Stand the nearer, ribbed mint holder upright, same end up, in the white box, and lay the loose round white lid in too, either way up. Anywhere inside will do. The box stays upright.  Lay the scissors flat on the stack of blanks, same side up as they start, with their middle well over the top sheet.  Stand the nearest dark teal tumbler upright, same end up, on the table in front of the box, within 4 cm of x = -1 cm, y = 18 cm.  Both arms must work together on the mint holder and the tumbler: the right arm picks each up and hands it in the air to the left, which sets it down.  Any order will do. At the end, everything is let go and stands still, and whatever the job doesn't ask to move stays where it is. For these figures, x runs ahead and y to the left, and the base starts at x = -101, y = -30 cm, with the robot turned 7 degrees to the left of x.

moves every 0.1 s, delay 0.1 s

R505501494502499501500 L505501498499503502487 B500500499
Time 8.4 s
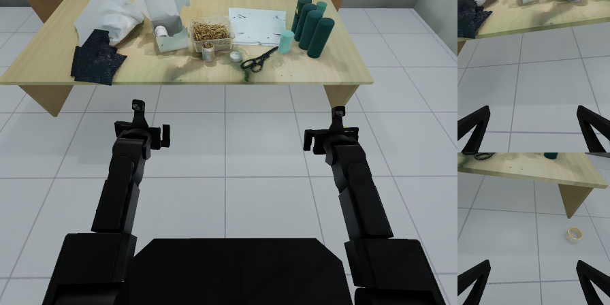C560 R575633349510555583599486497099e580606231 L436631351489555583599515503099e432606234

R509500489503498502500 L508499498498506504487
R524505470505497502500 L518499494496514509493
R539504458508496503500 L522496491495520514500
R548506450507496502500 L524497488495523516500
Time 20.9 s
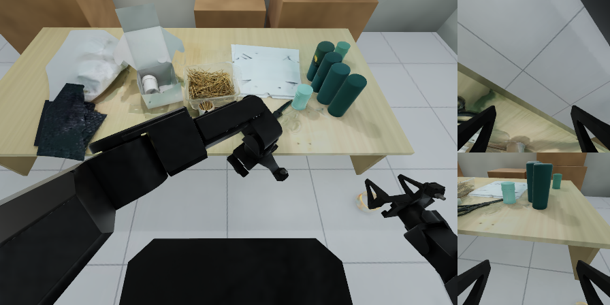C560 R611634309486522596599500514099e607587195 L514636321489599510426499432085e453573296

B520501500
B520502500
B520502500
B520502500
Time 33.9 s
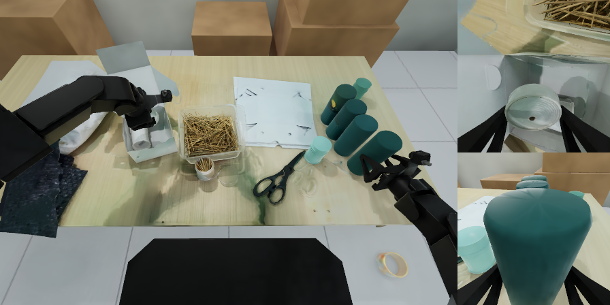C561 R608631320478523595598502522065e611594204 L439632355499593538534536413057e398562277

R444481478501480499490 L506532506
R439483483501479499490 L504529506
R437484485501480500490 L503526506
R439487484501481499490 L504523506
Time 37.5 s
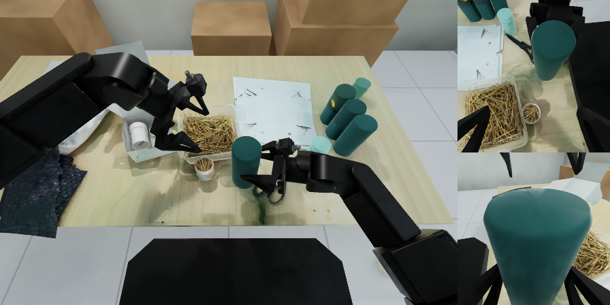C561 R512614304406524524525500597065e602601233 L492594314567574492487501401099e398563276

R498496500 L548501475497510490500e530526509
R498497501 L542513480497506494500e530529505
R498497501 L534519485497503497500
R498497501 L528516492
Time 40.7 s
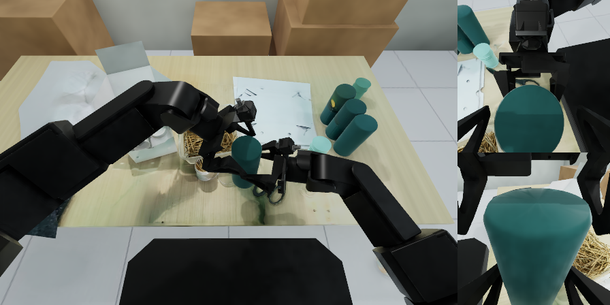C561 R512614305406524524525500597065e602601233 L515600303574565481475500403099e413576279

R498498500 L500500500500500500460
R498498500 L500500500500500500460
R498498500 L500500500500500500470
R499498501 L500500499500501500489
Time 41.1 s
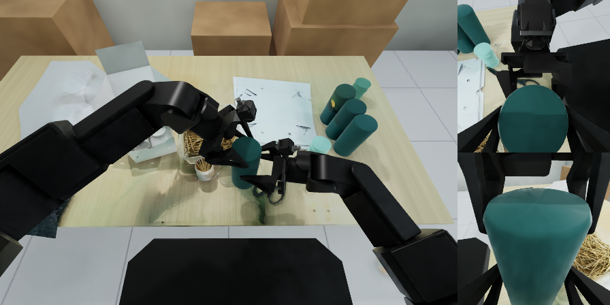C561 R512614304406524523524500597065e602601233 L515600304574565481476500403065e413576279

R499498502 L500499500500501500489
R499498501 L500499500500501500489
R499498501 L501499499
R499498501
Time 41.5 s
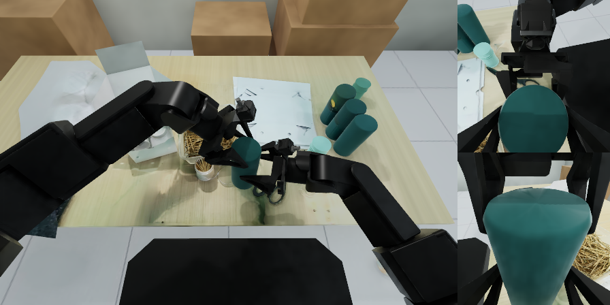C561 R512614304406524524524501597065e602601233 L514600304574565481475500403065e413576279

R499498501
R499498501
R499498501500501501536
R500498501500501501536
R500500499500499500526
R502501498500499499507 L500497502
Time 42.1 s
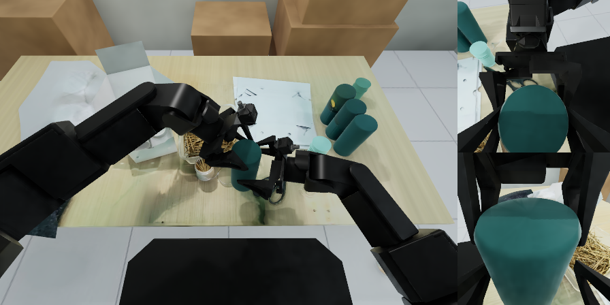C561 R511613305406522524525501597096e601601233 L515601303573566480474499403065e413576279

R502502500 L499498502
R503503499 L499498502
R503503499 L499498502
R503503499 L499498502
R503503499 L499499502
R511503497 L491499503
R518503495 L482499504
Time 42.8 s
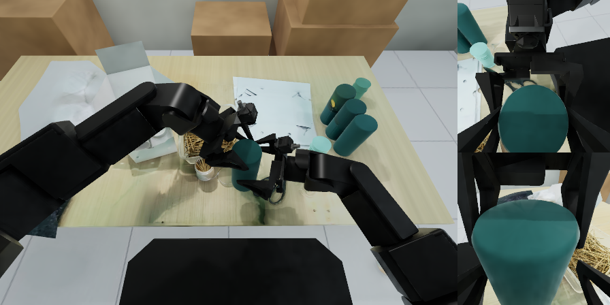C561 R511612305405522524525501597099e602600233 L515600303573565479473499404065e412576279

R536507491500503498491 L460500505501496500490
R554512488500507497491 L438503508501493502490
R561528483497514496495 L426504504500491503490
R558537483496519496500 L430503497500491502490
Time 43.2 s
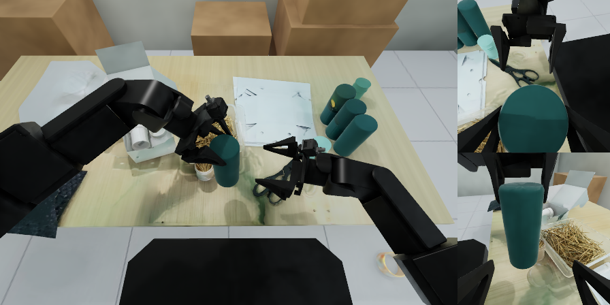C561 R525613304407520531532500595090e608597226 L499600305575564483478500402065e402572273

R555538483496521497500 L432501494501490501490
R554536484496521497500 L431501495501489502490
R556536489496522496500 L429504496501489503490
R557538492496523496500 L430504497501489503490
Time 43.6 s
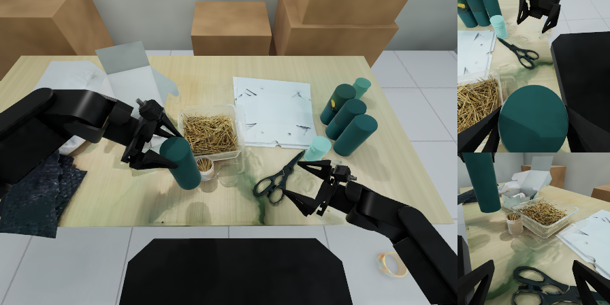C561 R546624300421522557559501581090e611594206 L473600304578563493492499400065e386565256

R553538500495523497500 L430510499500488503490
R549538507494523497500 L428518502500487504490
R540533518496522499500 L430526505499486503490
R536531523496521499500 L433531507499486503490
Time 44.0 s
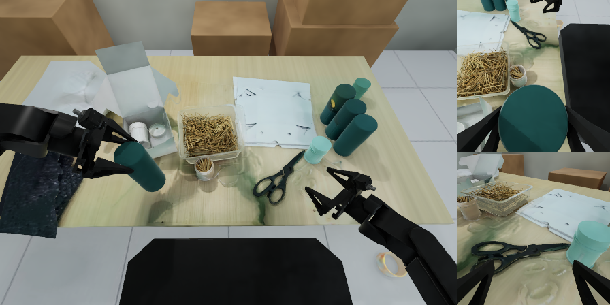C561 R567636305445527579582501557090e608594198 L449604303578563505505501400065e377559240

R530525529497519498500 L442534508498487502490
R525517534499516498500 L451535507498489501490
R517512524499511499500 L474530506499493499490e503507498
R512512513498507499500 L492526503499496499490e501502504
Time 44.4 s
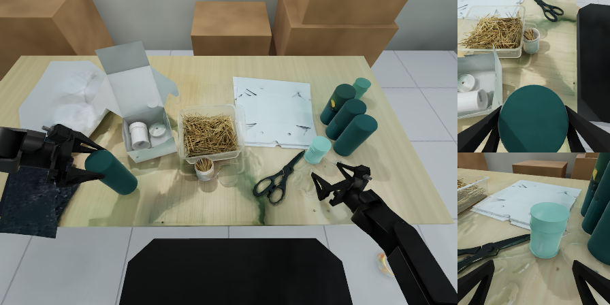C561 R578643317466529590594501535090e601600202 L427616306575564516520501402065e377562233

R507509503498503499500 L495520495498501503490
R503506499 L495509500
R502503498 L496503503
R502503499 L498501503e498495503
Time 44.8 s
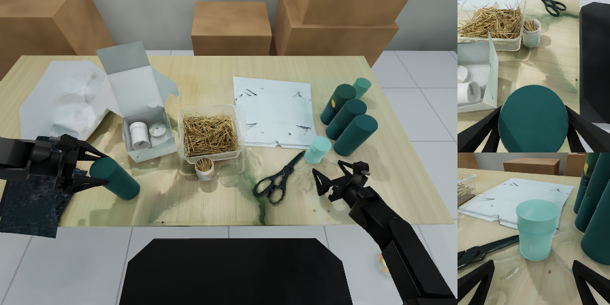C561 R580645319470530591595501531090e599601204 L426623305575564515521498402065e377563234

R502503498 L499501503e498495503
R502503498 L497500500
R502503499 L496500500
R502503498 L496500500
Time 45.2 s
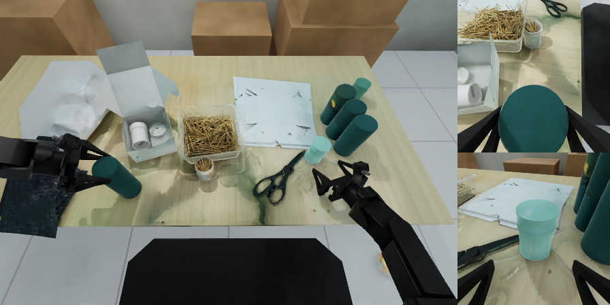C561 R580645319470530591595501531090e599601204 L427623305576564515521499402065e378562235

R502503498 L496500500
R502503498 L496500500
R502503498 L496500500
R502503499 L496500500
R501503498 L496500500
R500503499 L496500500
R500503499 L496500500
R500502499 L496500500
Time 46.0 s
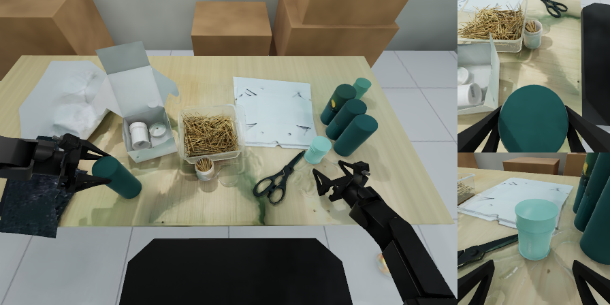C561 R580645319471530591595500531090e599601204 L427623306575564515521499402065e377562235

R500502499 L497500500
R500502499 L498500500
R500502499 L498500500
R500502499
L498500500
L498500500
L498500500
hold
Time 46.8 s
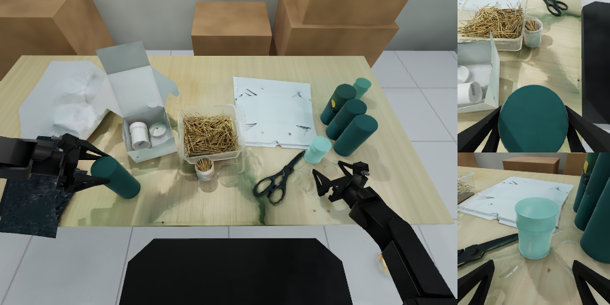C561 R580646319471530591595500531090e599601204 L427623305575564515521499402065e377562235

hold
hold
hold
R499502505 L500500500500500500525
R497503510 L500500500500500500525
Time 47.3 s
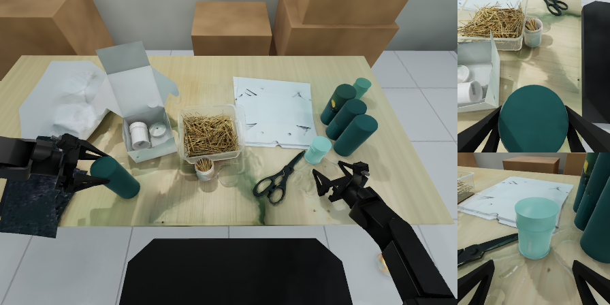C561 R580646319471531591595500531090e599601205 L426623305575565515521499402068e377562235

R493502524 L500500500500500500518
R490501533 Le497492503
R487500534 Le496490504
R487501528 L499500498
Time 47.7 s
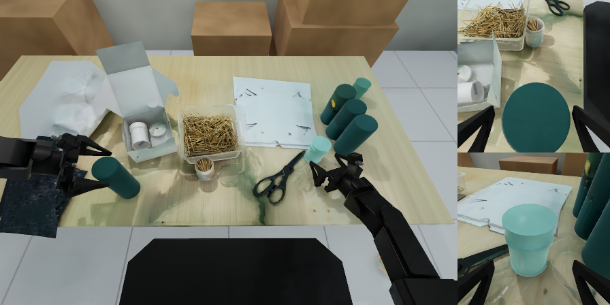C561 R579647328472530591596500530090e597603212 L426623306575565516522499402088e377560235

R491502518 L501493499
R494502512 L501487499
R496502506500499500460 L496471498
R496501503500499500460 L494457498
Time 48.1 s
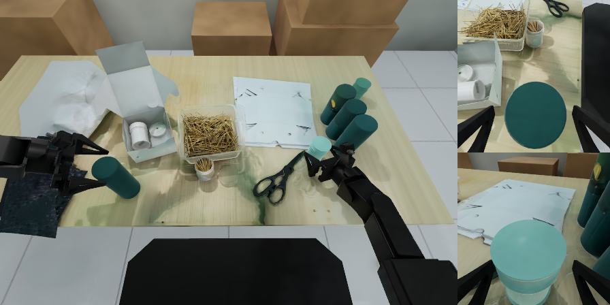C561 R577647335472530591596500530083e596604219 L425619306575564516522498403088e375556235

R496500501500499500471 L506456500502504503500e488467502
R496499501500499500488 L522461503502506503500e493474509
R496499501500499500489 L544478501500510503500
R496498501500499500489 L554492503500511503500
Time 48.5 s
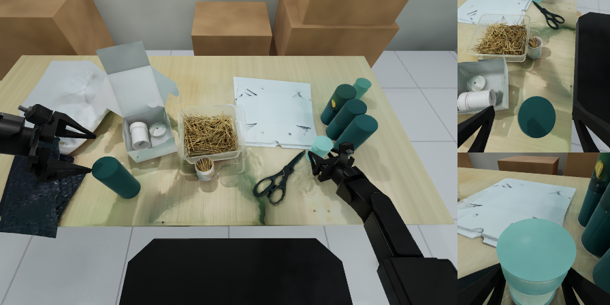C561 R577648335472531591596500530058e596604219 L428603307572567514520500402088e372546237

R496492501 L561496504500511501500
R496486501 L567496506500511499500
R485474494501494500490 L565495504500512500500
R473463488502488501490 L563493506501512500500
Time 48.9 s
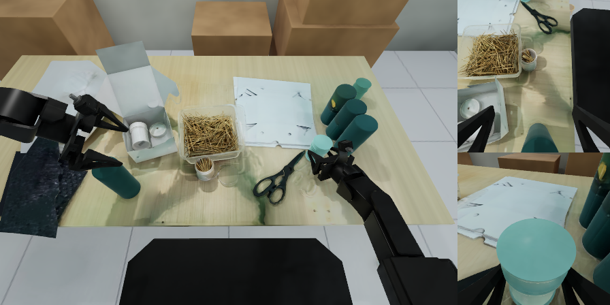C561 R575645335471533590595500531058e596604219 L447601310569572506508500400088e376550248

R460464477503481501490 L563493505501512500500
R453471471502477499490 L563494505500511500500
R450475467500475499490 L562494504500511501500
R447473468501475500490 L562493504500511501500
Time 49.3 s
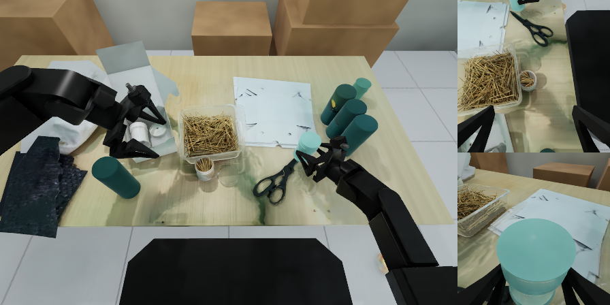C561 R558633328448531579584501555058e599603216 L467600314566575498496500400088e385556263

R447475470501475499490 L562492504500511501500
R446476472501474500490 L561493505500511501500
R445477483502474500490 L558497506500510502500
R445475495503475500490 L555500506499508502500
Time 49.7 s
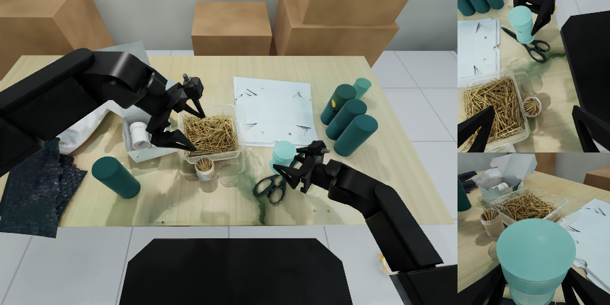C561 R536626315423532555559502581058e602601220 L489597316562578490483501402088e398559279

R447479504502477501490 L548508502498506501500
R449488508501479501490 L542515499498505500500
R462496508500486500490 L531522498499503501500
R474498505499491500490 L527523495
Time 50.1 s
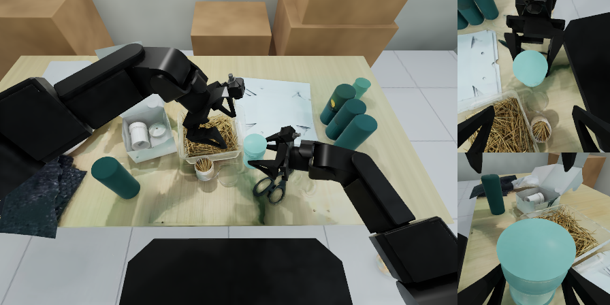C561 R516619317410531530531499595058e600601238 L505600318559579486476501403088e411562289

R490501500499495500490 L522524492
R497501501 L521524490
R498499500 L517517493
R498498499 L514512494
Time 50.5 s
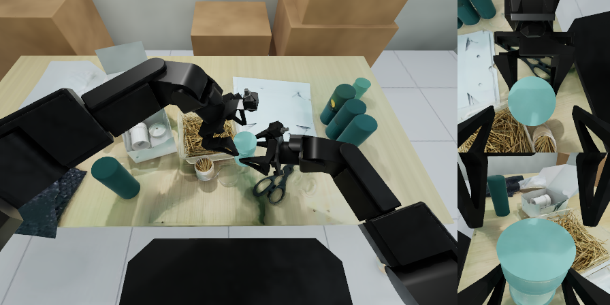C561 R512619317408532525526500597058e597600244 L511607317559580486475501403088e417567289

R497497499 L509508496e509511498
R498498499 L507506495
R498498499 L508503495
R498498499 L507501497
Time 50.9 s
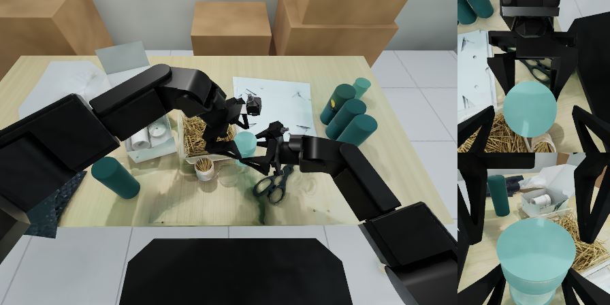C561 R512620317408532525526500597058e597600244 L512609317559580485475500403088e419569289

R498498499 L507501497
R498498499 L507501497
R498498499 L507501497
R498498499 L507501497
R498498500 L507501497
R499498500 L506501497
L503502498
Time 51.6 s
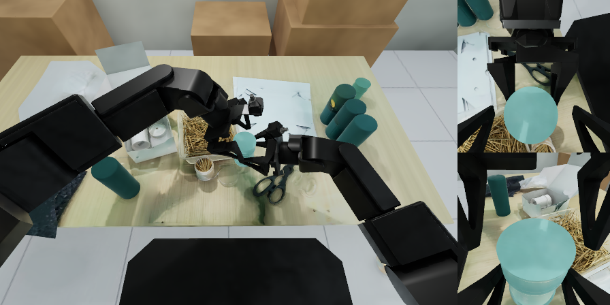C561 R512619317408532524525500597058e597600244 L514609316559579485475500403088e419569289

hold
hold
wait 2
L501500500500500500460
L501500500500500500460
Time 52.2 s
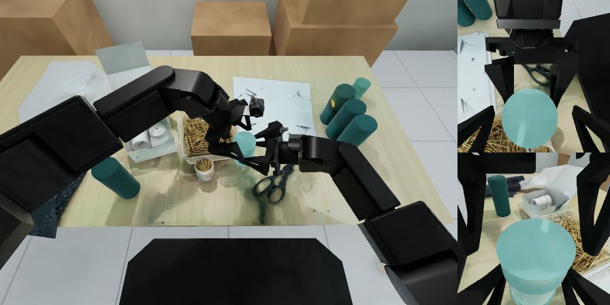C561 R512619317408532524525500597058e597600244 L514609316559579485475500403081e420570289

L500500500500500500472
L501500499500500500490
L501500499500500500490
L501500499500501500490
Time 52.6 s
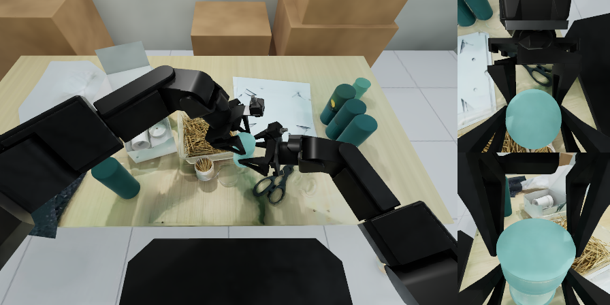C561 R511619317408532523524500597058e597600244 L514609316559579485475500403057e420570289

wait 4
R500500500500500500533
R500500500500500500533
R500500499500500500523
R500500499500500500505
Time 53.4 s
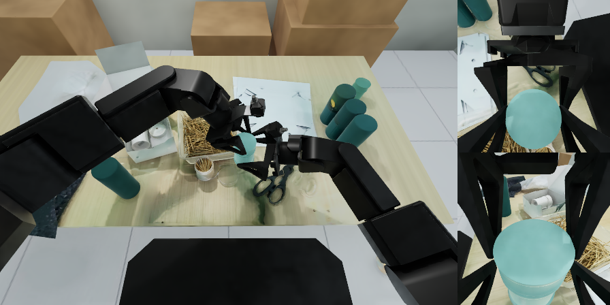C561 R512619317408532524525500597087e597600244 L515609316559579484474500403057e420570289

hold
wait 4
R508501497 L490500502
R517501495 L482500504
R532505494495508498500 L461501513500492500490
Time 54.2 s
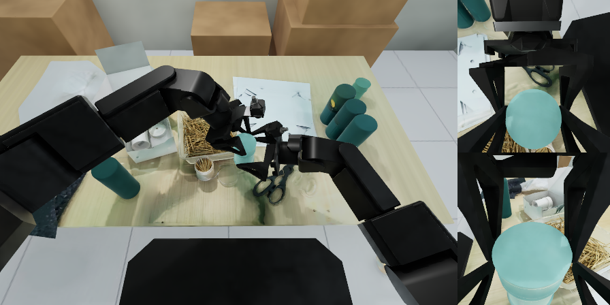C561 R512618317407530523524500597089e598600243 L514609315559579483473500404057e419570288

R548513493490516495500 L441501522500485501490
R542520489487521493500 L436499525500478501490
R530518493486524493500 L446498520500476500490
R519511494487524494500 L459496514500477498490
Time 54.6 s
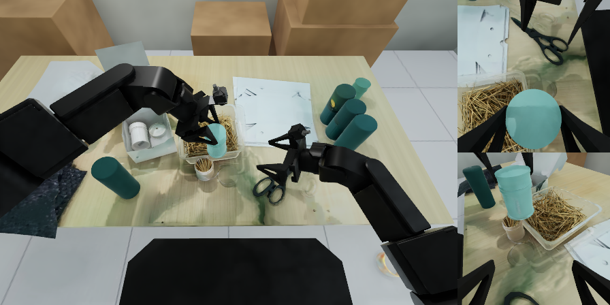C561 R528623316419543540549511587089e603600231 L494610325560580498496500400057e406567281

R514509495487523495500 L460495515501477499490
R510508495487523497500 L459495515501477499490
R514511496487524496500 L458495515501477500490
R514512496487524495500 L458497514501477500490
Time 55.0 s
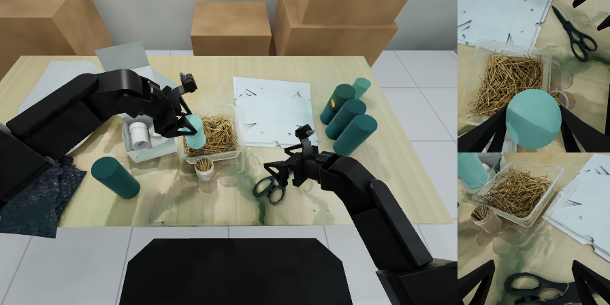C561 R537628316442559555578521560089e596604219 L478610333558579519532499405057e396567270

R513513496487524495500 L458498514501477500490
R511513497487524495500 L457500513501477500490
R510514497487525495500 L457500513501477501490e490505476
R508516497487525495500 L459500511501479501490e493506478
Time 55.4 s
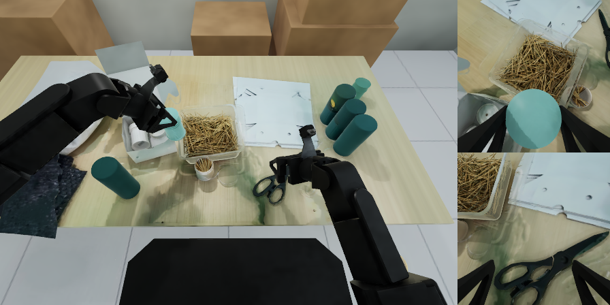C561 R544634317471576559595520523089e582609215 L462611340548579537563499422057e390568261

R505518496486524496500 L464499511501480500490
R504520498486524496500 L472499507501486501490
R503521502486524495500 L481497504502492501490
R500520504487523495500 L489497501501496501490
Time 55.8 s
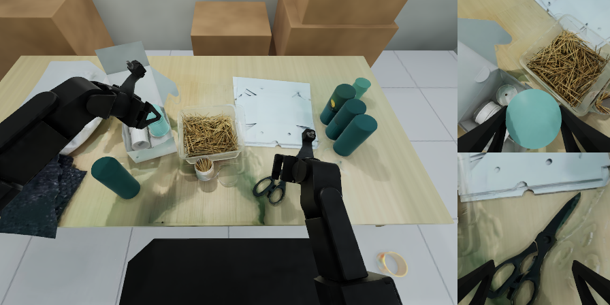C561 R549641314499588548598511483089e566612216 L450612344538580548580499440057e389570256

R496521503487521496500e478501529 L494497499
R495518500490514498500e494500524 L496496499
R496512503494505496500 L496496499
R502507501496503497500 L496495500
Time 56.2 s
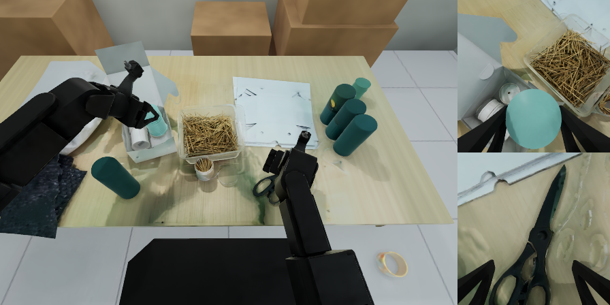C561 R548647315513594533590503456089e557613225 L449612344537580548581499441057e389570256

R499504501 L496495500
R501501502 L496495500
R501500502 L496495500
R501500502 L496496500
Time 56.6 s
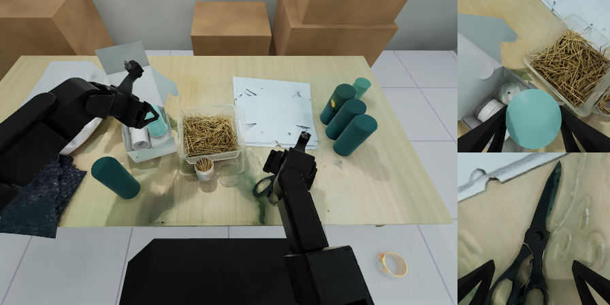C561 R549649314515594530589501454089e557613226 L449612344536579548581499441057e389570256

R501500502 L497497499
R502500502 L498499499
R502500502 L499499499
L498500499
L498499499
L498499499
L498499499
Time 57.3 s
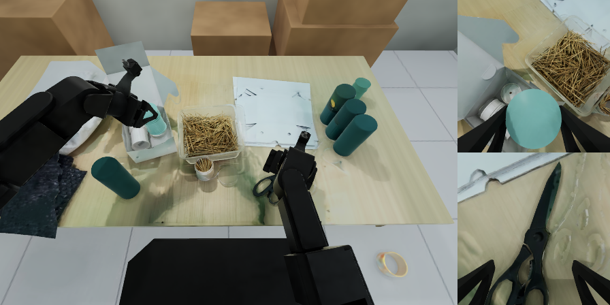C561 R549648315515594530589500454089e557612226 L448611344536579549581499441057e388570255

hold
hold
hold
hold
hold
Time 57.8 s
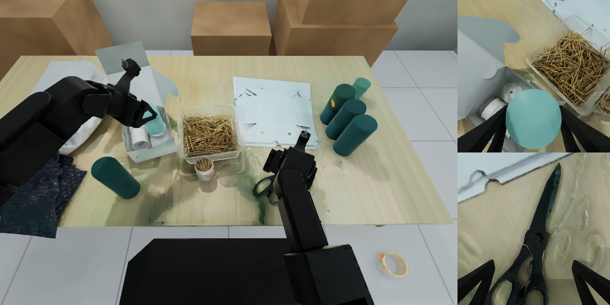C561 R549648315516594530589500454089e556612227 L448611344536579549581500441057e388570255

R500503501500502500500
R501506501499504501500
R500507501499503501500
R499507501499504502500e509500508
R498508500498505502500e511499510
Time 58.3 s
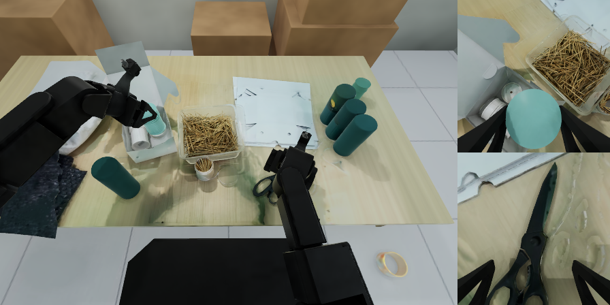C561 R550650315517594528586500449089e556612228 L448611344536579549581500441057e388570255

R498507502498501500500
R502507501
R501508499
R501507499e513500504
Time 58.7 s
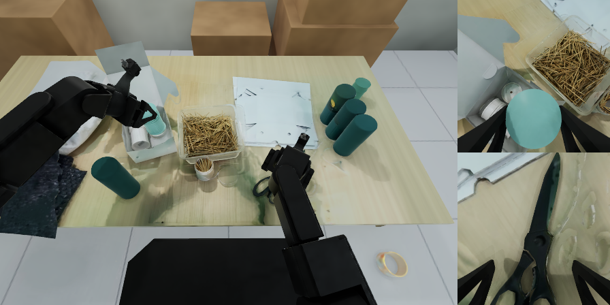C561 R548653316516595526585500447089e558612231 L448611344536579549581500441057e388570255

R501507499e515499505
R504506501501498498500
R500507500
R498508498
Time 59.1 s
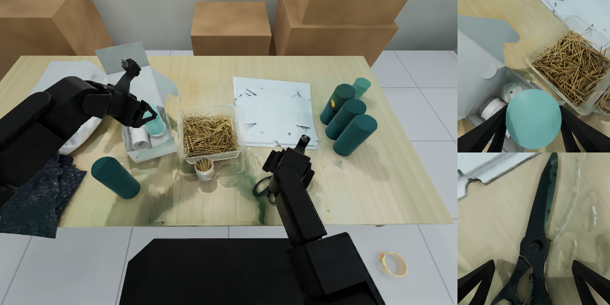C561 R550655316517595527584500446089e561612232 L448611344536579549581500441056e388570255

R498508497e509499504
R500500500500500500500
R500500500500500500500
hold
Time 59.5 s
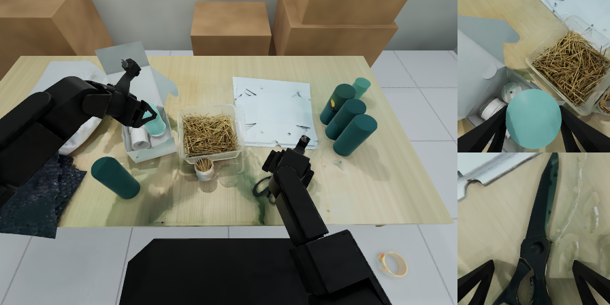C561 R550655316517595527584501446090e563612233 L448611344536579549581500441056e388570255

hold
R499502499500500500460
R499502499500500500460e500500499
R500502499500500501460
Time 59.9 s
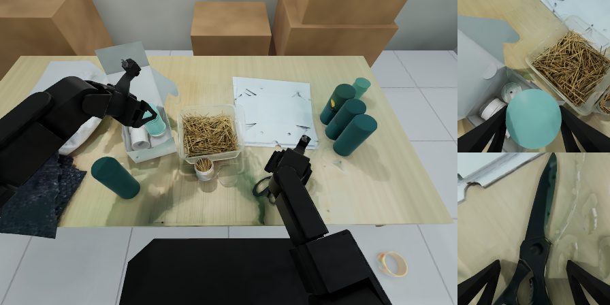C561 R550655317518594528584501445068e563612233 L448611344536579549581500441056e388570255

R500502499500500501460
R499502498499500501460
R498502498499500501460
R499502498
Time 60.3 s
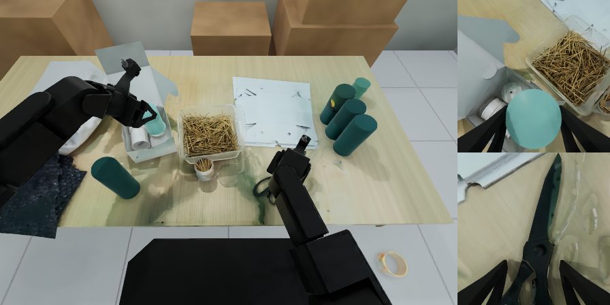C561 R550655317517594528584501445060e563612233 L448611344536579549581500441056e388570255

R499502499
R499502499
R499502499
R499502498
R498502499
R498502498
R499502498
R500502498
R499502498
R499502498
R499502499
R499502498
R499502498
R499495498 L500506501
R499488498 L499511501
R500471505 L497525501
R500456513503498499490 L496538501
R501463543505493499490e515491539 L499545496
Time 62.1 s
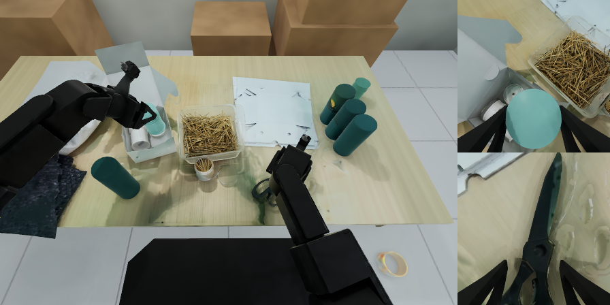C561 R549650315515596523584500445059e564611236 L446614345536578551581501441056e388570254

R500479565505489499490e513486555 L507544493
R503493572502488498490 L510538494
R502502566499489499490 L508533497
R504507562498490498490 L502527501
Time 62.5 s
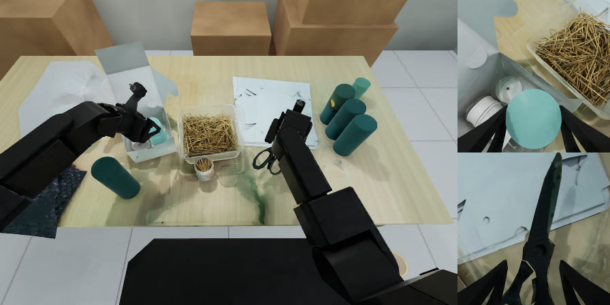C561 R546642340510594531592504460059e567605255 L446627344535579551581501442056e390574254

R506507564498491498490 L501524503
R505511557498492498490 L501521504
R504518548498494499490 L502517504
R503527524496497500490 L504513503
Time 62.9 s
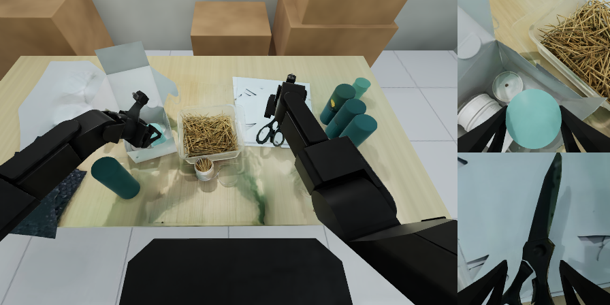C561 R549643367508593535597502474059e567594276 L444634344535579550582500442056e392575254

R500530506495500500490 L505510502
R497523499 L506506502
R497515498 L507504502
R496503502 L507504502
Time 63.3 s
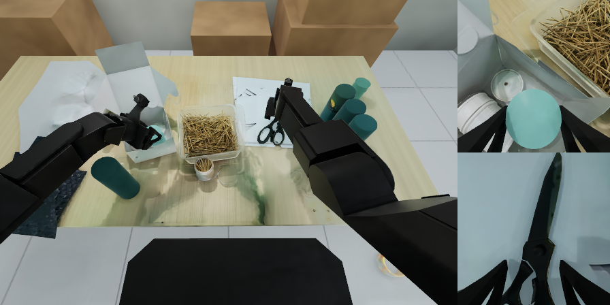C561 R551653371508595531597500475059e565587284 L444637344535580550582500442056e393576255

R495499502 L507504502
R495500500 L506502502
R495499501 L503502501
R495499501 L501502500
